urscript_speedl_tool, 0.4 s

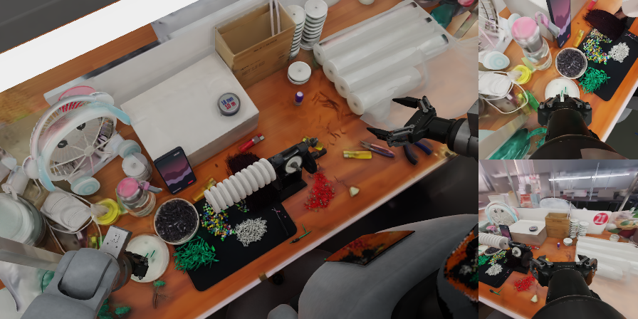R 330 803 423, -61 56 56, 68 2 73, 102. L -238 976 112, 9 97 23, 93 0 -36, 12. Camera 996, 0 93 36, 100 0 0

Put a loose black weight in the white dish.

speedl(in_tool([0.000, 0.000, 0.000, 0.00, 0.00, 0.00]), a=5) # right
rq_move(0) # right
speedl(in_tool([0.132, 0.082, -0.023, -0.05, -0.01, 0.20]), a=5) # left
rq_move(226) # left
